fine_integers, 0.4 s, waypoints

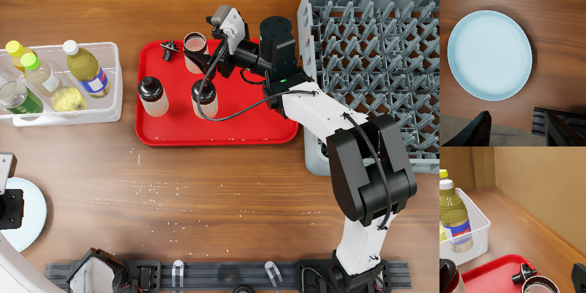R 480 55 216, 49 86 -16, 87 -50 2, 90. L 125 416 202, 16 23 -96, 5 -97 -22, 42. Camera 18 5 889, 31 1 -95, -1 -100 -2
48014,5466,21563,-17203,-10147,-14868,9049,12479,41623,20178,-29011,-498,-2448,4189

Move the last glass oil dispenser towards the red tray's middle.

52157,2586,13608,-15288,-11846,-12795,9040,10337,41477,20105,-28465,-3310,-3047,4234
